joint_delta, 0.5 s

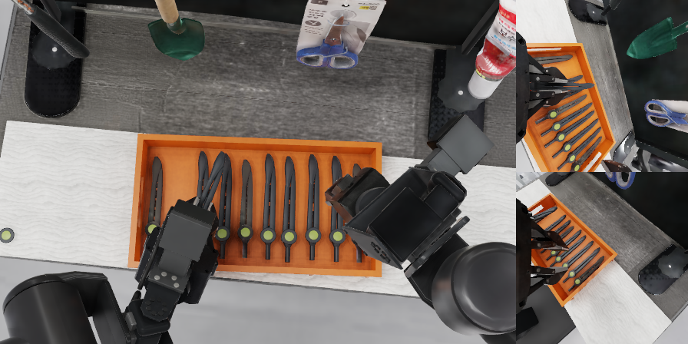R joints -35 -38 60 -97 -137 -1 -69, 439 -117 120, 18 19 -97, -64 -72 -26, 31. L joints -21 35 -63 -104 59 26 51, 420 65 82, 72 -14 -68, -28 -95 -11, 13. Camera 298 -21 950, 21 2 -98, 9 -100 0

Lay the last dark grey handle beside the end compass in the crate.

R537401474445470527530501 L552473558534540425559487
